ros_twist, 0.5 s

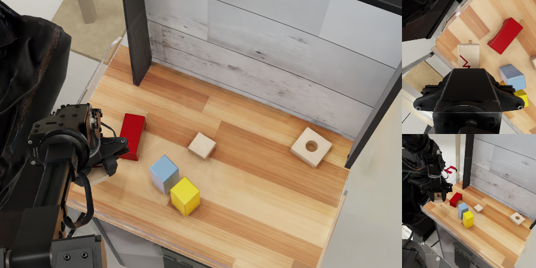R 209 109 90, 0 2 -100, 72 -69 -1, 29. Camera 2 -121 908, 35 14 -93, 37 -93 0

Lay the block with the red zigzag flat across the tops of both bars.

twist: {linear: {x: 0.053, y: -0.184, z: 0.018}, angular: {x: 0.00, y: -0.01, z: 0.55}}
gripper: {position: 0.000}
